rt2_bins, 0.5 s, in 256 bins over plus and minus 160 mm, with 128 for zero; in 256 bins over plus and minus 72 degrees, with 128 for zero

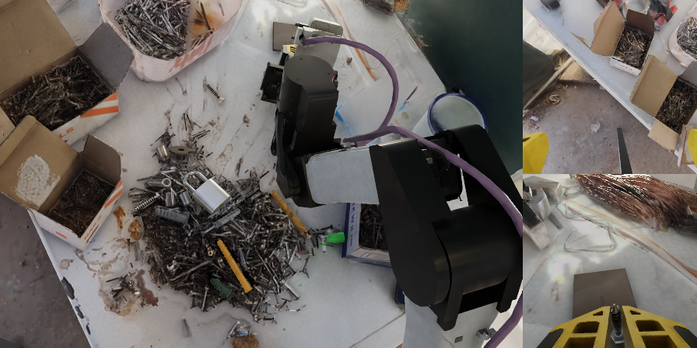R 486 -78 36, 93 11 -34, 13 -99 2, 7. L 275 356 328, 51 2 -86, 2 -100 -1, 94. Camera -3 -7 718, 39 -9 -92, 27 -94 21

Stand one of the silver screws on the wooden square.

0 128 128 128 128 128 128 255 128 128 128 128 128 128 0
